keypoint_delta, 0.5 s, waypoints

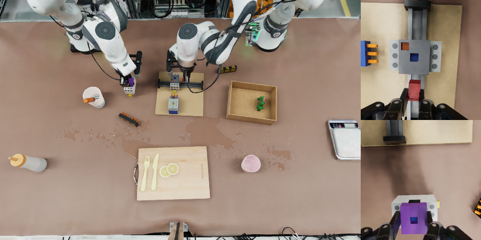R -270 948 548, -1 100 0, -5 0 -100, 40. L 23 984 577, 0 100 -1, 4 0 100, 17. Camera 1056, -1 94 34, 100 1 0

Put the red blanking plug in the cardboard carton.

R500500500498500461502500540 L594443461499501484500501517
